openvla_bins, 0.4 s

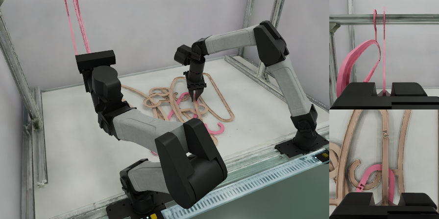R 129 -44 1107, -3 60 80, 100 -6 7, 12. L -216 -117 772, -35 -74 58, 93 -22 29, 3. Camera 629, 0 -82 -58

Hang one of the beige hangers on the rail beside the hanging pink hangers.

128 126 126 128 128 128 0 132 124 109 105 136 122 0
